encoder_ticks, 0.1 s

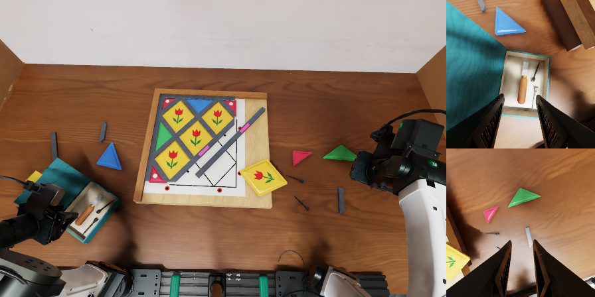R joints -21 72 60 -54 0 1, 270 -362 172, 38 -15 -91, -39 -92 0, 32. L joints 66 86 48 -57 33 91, 169 408 83, 46 -27 -84, -40 -91 8, 47. Camera 48 -1 751, 43 -1 -90, 1 -100 2
1814,2868,2735,1432,2047,2054,32,2795,3025,2590,1396,2425,3080,47

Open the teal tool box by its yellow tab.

1814,2868,2735,1432,2047,2054,33,2799,3015,2560,1413,2466,3169,46
